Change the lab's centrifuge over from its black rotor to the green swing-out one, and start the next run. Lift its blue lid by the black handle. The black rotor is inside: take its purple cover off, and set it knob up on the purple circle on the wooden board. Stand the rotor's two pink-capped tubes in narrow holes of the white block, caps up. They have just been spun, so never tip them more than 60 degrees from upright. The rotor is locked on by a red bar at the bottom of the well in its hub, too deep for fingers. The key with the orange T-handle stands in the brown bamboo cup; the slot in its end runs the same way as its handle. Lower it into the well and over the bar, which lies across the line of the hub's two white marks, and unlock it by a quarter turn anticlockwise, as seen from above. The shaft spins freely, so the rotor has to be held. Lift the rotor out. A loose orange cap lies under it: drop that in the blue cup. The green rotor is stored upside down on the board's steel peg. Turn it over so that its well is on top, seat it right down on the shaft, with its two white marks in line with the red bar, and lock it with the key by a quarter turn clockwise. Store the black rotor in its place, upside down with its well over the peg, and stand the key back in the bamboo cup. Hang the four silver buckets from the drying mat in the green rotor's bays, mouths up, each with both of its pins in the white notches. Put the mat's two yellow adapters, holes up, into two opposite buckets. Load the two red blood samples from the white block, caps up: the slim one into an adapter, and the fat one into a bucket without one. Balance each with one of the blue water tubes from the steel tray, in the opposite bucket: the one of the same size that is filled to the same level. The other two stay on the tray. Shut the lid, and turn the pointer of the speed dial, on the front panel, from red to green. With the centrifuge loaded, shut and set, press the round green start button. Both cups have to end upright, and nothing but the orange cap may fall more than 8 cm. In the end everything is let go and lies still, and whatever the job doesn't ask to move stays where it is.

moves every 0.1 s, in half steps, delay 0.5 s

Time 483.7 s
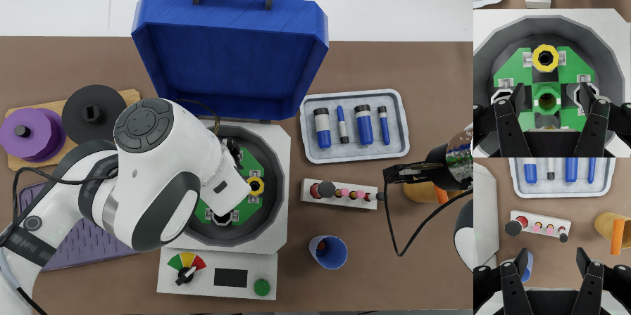C580 R584650265499600495600502508066e613575151 L500661260531594489493491401065e416583166

R499506518 L386472462497462520500
R499508512 L386474462497462520500
R498506506 L388476462497462520500
L388478462497460520500
R501498496 L388480462497460520500
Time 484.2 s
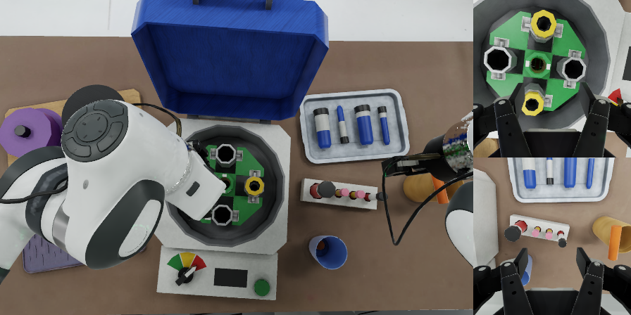C580 R583649268499600496600501509066e609575154 L483654256526596491516487402065e410579157

R502496492 L388482462499460520500
R502496492 L386482462499460520500
R500498492 L386482462499460518500
R498498491 L386484462499460518500
R498498491 L386484462499460518500
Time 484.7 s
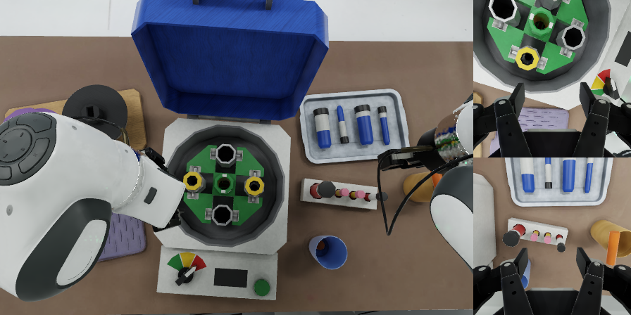C580 R583651270502600495600499509066e606576157 L466648252520598493538485409065e406577147

R498498491 L386486462501460519500
R498496493 L386488460501460519500
R498496493 L386490460502460517500
R498498493 L386492460502460517500
R497500495 L386496460502460517500
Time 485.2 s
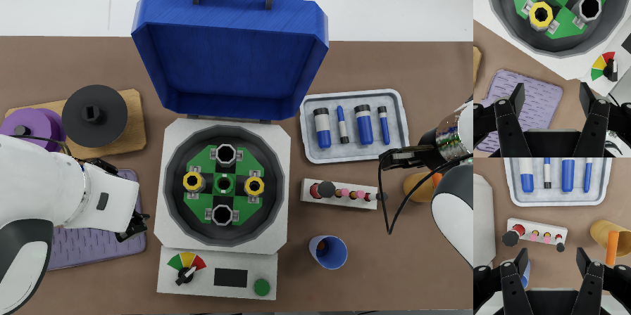C580 R583651270502600495600499509066e606576156 L449644248515599495559487420065e402576137

R497502495 L387500458502460517500
R499504496 L416502465502470515500
R499506498 L422508467502472515500
R501506498 L430512469502474515500
L429514471501474513500
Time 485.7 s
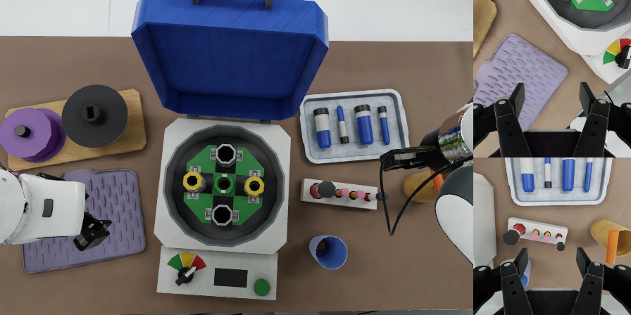C580 R583650270501600495600500509066e606576156 L431641244509600497575491435065e400576129

L442512476501480511500
L448514478503482511500
R501498504 L453516481503484511500
R501498504 L457518482503486511500
R501500504 L460516485505486512500
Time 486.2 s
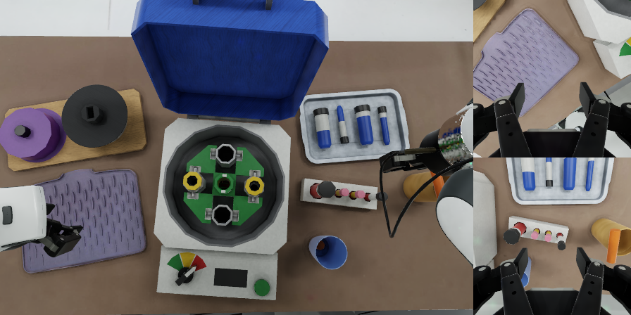C580 R583650269500600495600500509066e607576156 L420643240506600498584494447065e400577123

L462516488506486510500
L461514490506486510500
L461514490506488510500
L463512490506488510500
L469508492506490510500
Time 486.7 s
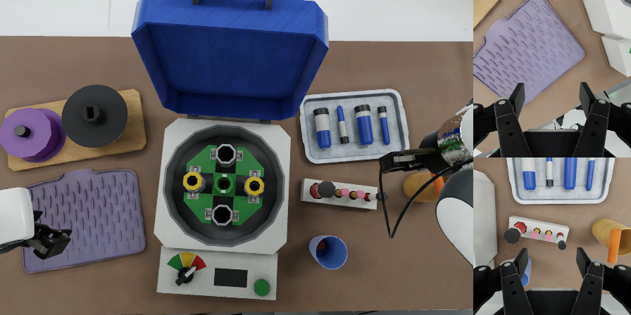C580 R583650269500600495600500509066e607576156 L416645238504600497587495452065e400577121

L473506493506492510500
L475502493506494508500
L477502494506494508500
L477502494506494508500
L479502494506494508500
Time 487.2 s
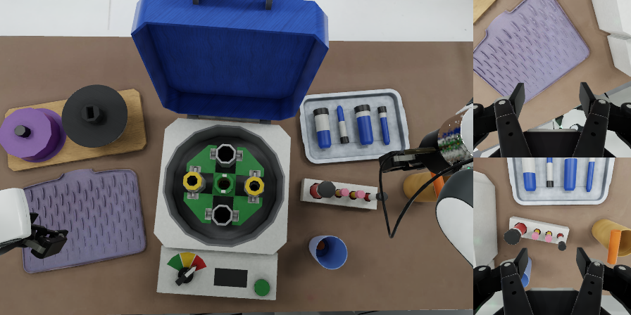C580 R583650269500600495600500509066e607576156 L413647237504600497589495455065e400577120

L483502493504496507500
L489500493503496505500
L493500496
hold
hold
hold
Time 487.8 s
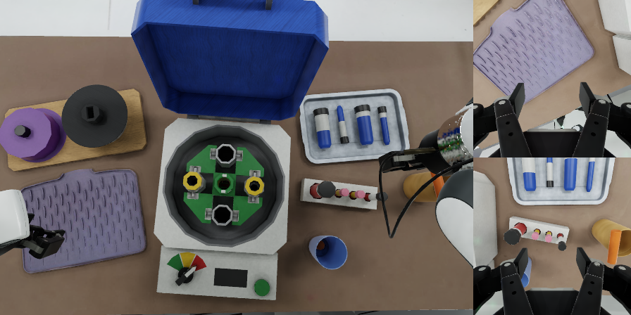C580 R583650269500600495600500509066e607576156 L411647237501600499590499457065e400578119

hold
hold
hold
hold
hold
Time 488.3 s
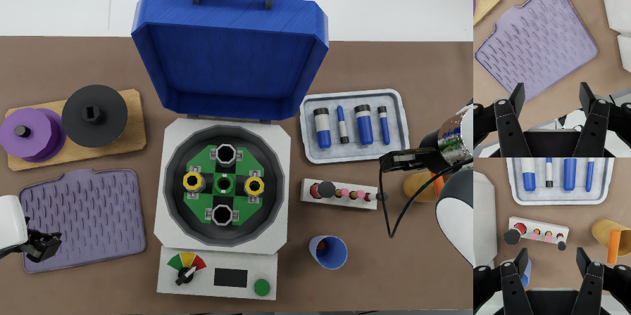C580 R583650269500600495600500509066e607576156 L410647236500600500591500458065e400578117

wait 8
L501498502
L501498502
L501496502
hold
hold
hold
hold
R502504507
R503508513
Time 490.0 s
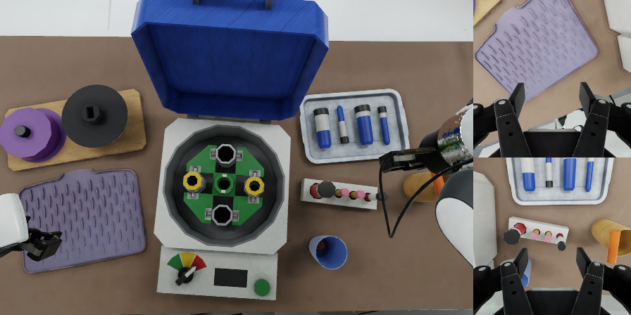C580 R583650269500600495600500509066e607576156 L410647237500600500591500458065e400578117

R506520531496500499500
R509532546
R507544566494498500500
R509550583492496500500
R510552594492494498500
R511552600493494496500
R509554600493494496500
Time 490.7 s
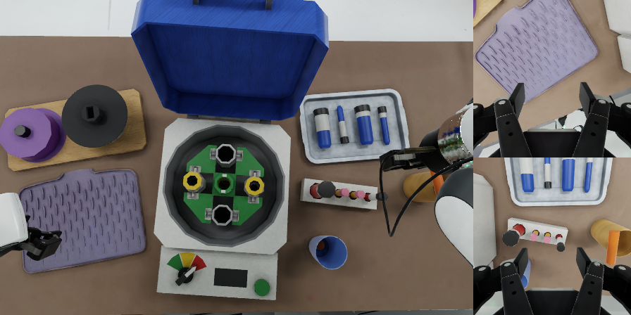C580 R584652270501600495600500508066e604576158 L410647237500600500591500458065e400578118

R506552597493494496500
R503552590492492498500
R500550587492492500500
R497550584492492500500
R497552582491492502500
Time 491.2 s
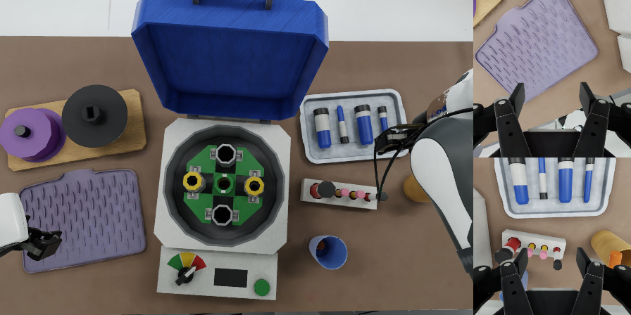C580 R587663283500600491600501507066e591581170 L410647237500600500591500458065e400578118

R495554581491490502500
R493556581491490502500
R494560579491490502500
R492562578491490502500
R491566574493488502500
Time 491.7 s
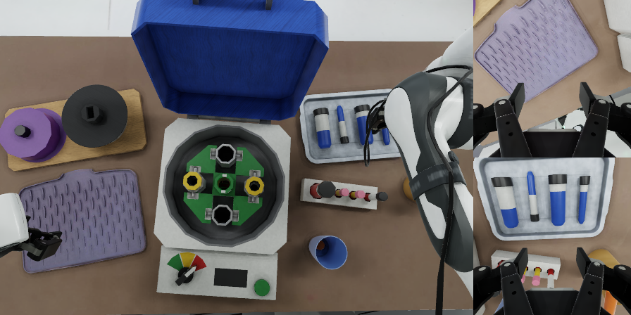C580 R590674296502599488600499506066e582593186 L410647236500600499591500458065e400578118

R489568572493488502500
R486570562493488502500
R483570556493488504500
R481548542495490505500
R479546534497490505500
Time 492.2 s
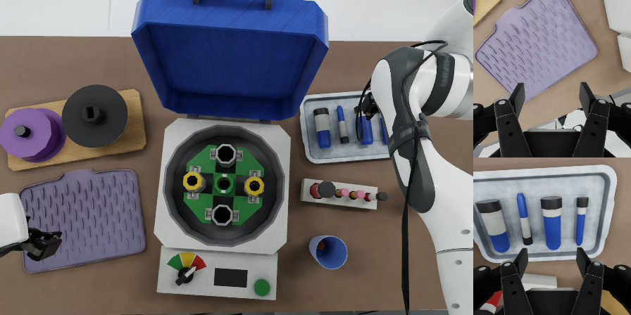C580 R592686308503599483600498505066e582607200 L410647237500600499591500458065e400578118

R477542525497490503500
R473530518498490506500
R472530513498490506500
R472528511498492506500
R474528512500492506500
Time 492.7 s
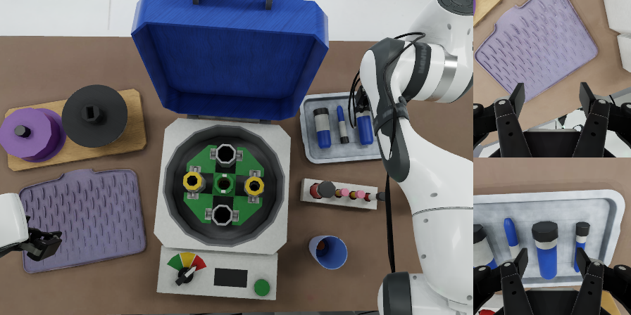C580 R594699316503598480600498507066e585620210 L410647237500600499591500458065e400578118

R474520514500492506500
R476520514503492505500
R476518514503492505500
R474520512502492507500
R475522510500492506500
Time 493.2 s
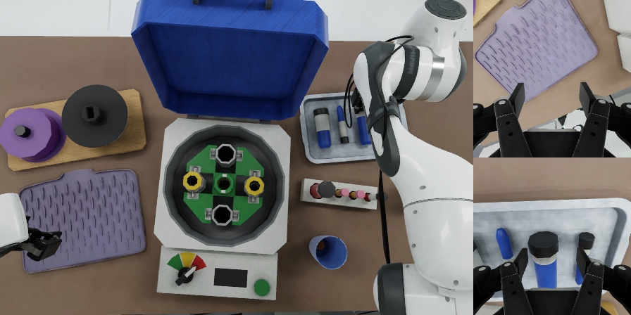C580 R594705316504598479600498507066e585625213 L410647237500600499591500458065e400578118

R475524508500492506500
R475518508500492506500
R477512508500492506500
R477506508500492506500
R477504508502492507500
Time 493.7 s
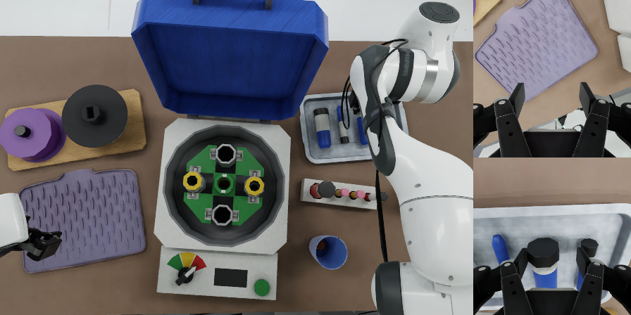C580 R594709317504598479600497508066e585626213 L410647237500600499591500458065e400578118

R477502508502492507500
R475502508502492507500
R480502505501492504500
R486502505499494502500
R491502504
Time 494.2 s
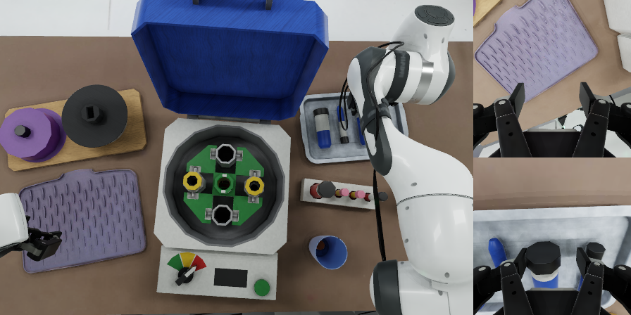C580 R594711317504598479600497508066e585627213 L410647237500600499591500458065e400578118

R497502503
hold
R502498499
R505496497
R505494497
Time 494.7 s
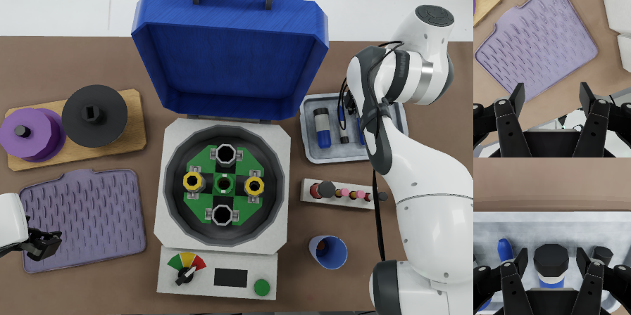C580 R591711318502598480599501511066e585627214 L410647237500600499591500458065e400578118

R503496497
hold
hold
R499500498500500500460
R498500499500500500460
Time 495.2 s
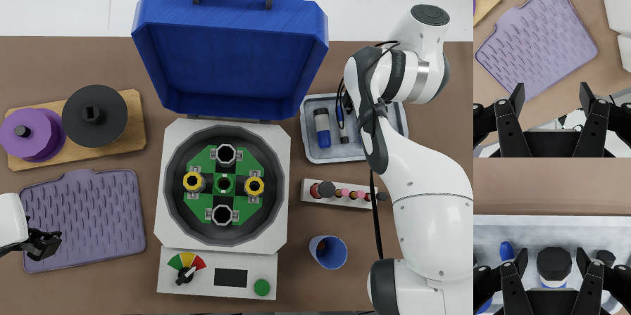C580 R591711318502598479599500511066e585629214 L410647237500600499591500458065e400578118

R500500500500500500460
R500500500500500500460
R498500499500500500460
R500500500500500500460
R498500499500500500460
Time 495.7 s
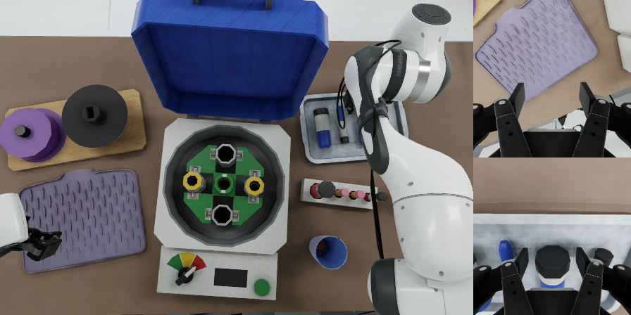C580 R591711318503598479599500511050e585629214 L410647237500600499591500458065e400578118

R498500499
hold
hold
R500500500
hold
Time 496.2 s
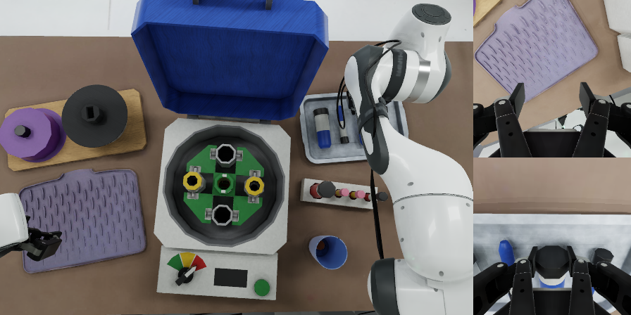C580 R591711318503598479599500511041e585628214 L410647237500600499591500458065e400578118

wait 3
R501494498
R501488498
R501466498501500502490
R501444498501498504490
R497412497501492513490
R496384493501486519490
R488366489504480530490
R481360485506474541490
R467364477508472548490
R457370468508470550490
R445380459510470548490
R435388450510468548490
R423398440512468549490
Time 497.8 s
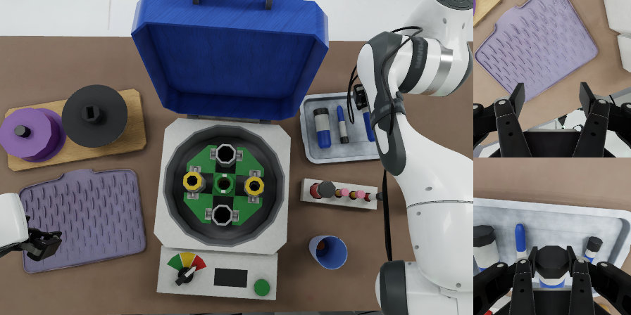C580 R589695318496598481597509521041e588623212 L410647237500600499591500458065e400578118

R416404433514470549490
R416412428514472547490
R414420428517474546490
R413430430520476542490
R411440429520476541490
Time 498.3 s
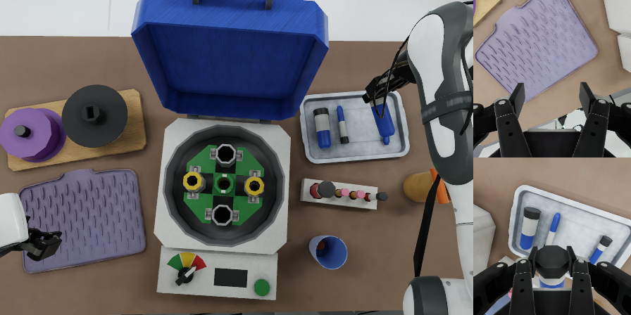C580 R579672314471594485584533544041e592610206 L410647237500600499591500458065e400578118

R411448429521478539490
R414452428519480536490
R415456430521482537490
R415456430521482537490
R415460430524484535490
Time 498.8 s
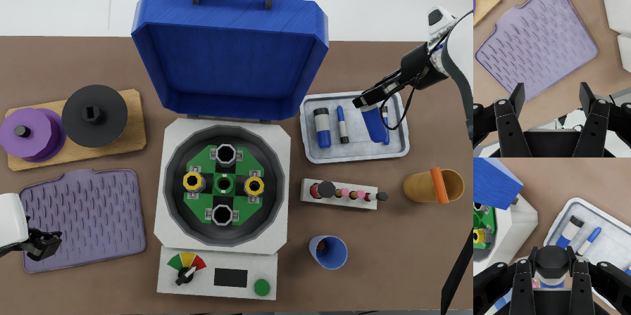C580 R566660306452587487566545560041e593599197 L410647237500600499591500458065e400578118

R413462430524484535490
R413466430526486534490
R413468430526486534490
R413470430527488532490
R413472430527488532490
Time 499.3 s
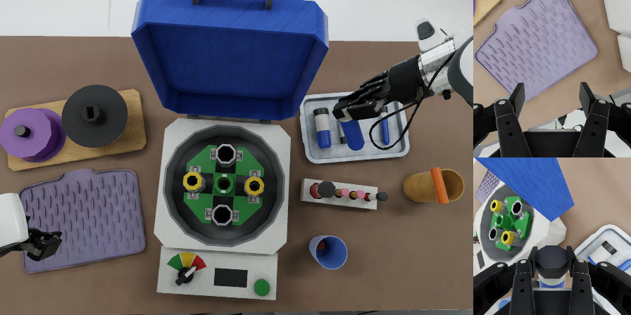C580 R549652298435575490545548575041e593589186 L410647237500600499591500458065e400578118

R413476431529490532490
R414480434529490530490
R413484436529492530490
R415486436530492529490
R414490440532492529490
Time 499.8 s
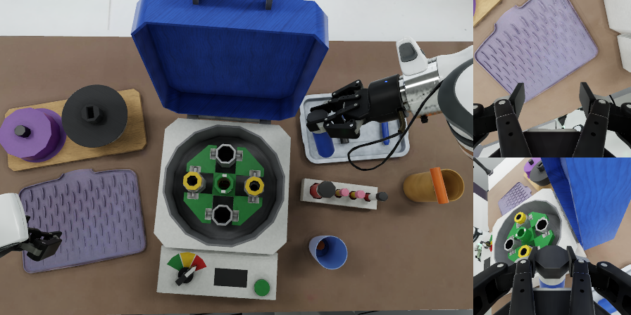C580 R534648291423564493528543586041e594584178 L410647237500600499591500458065e400578118

R415494445532494529490
R416500451532496527490
R416504457532496527490
R417512468533498525490
R423516478529498522490
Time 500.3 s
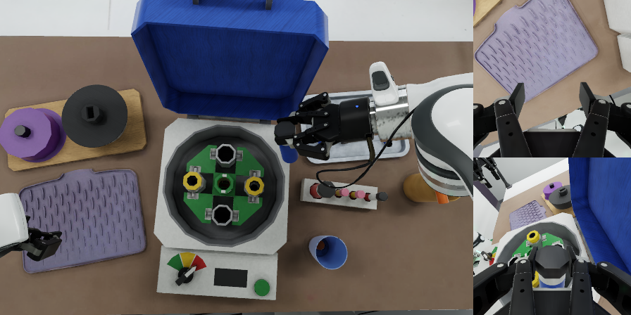C580 R515646283412547497512528595041e593581172 L410647237500600499591500458065e400578118

R446518486521500516490
R457526499515500512490
R463528507514502510490
R466528510512502509490
R471520507509502506490
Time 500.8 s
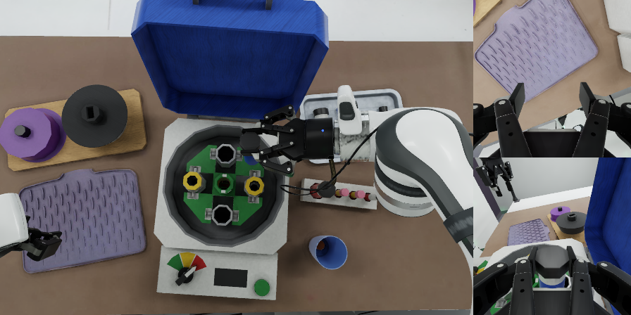C580 R499647278405531502505510599041e591581171 L410647237500600499591500458065e400578118

R476518506507502504490
R480514507505502503490
R481514508
R483512508
R484514506
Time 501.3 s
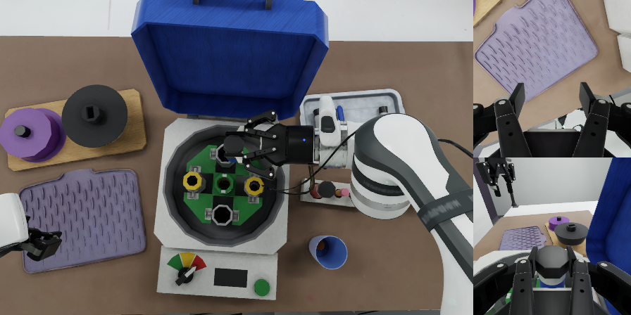C580 R494652279403525503504503600041e588583173 L410647237500600499591500458065e400578118

R484516506
R486518505
R487512503
R487508503
R487502503
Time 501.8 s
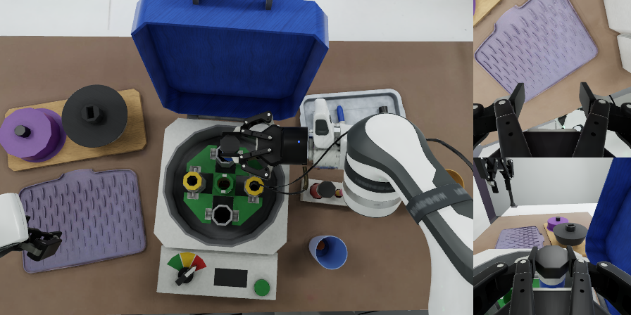C580 R493655280403524504504501600041e587584175 L410647237500600499591500458065e400578118

R487498501
R487498501
R489498501
R489500501
R493500502
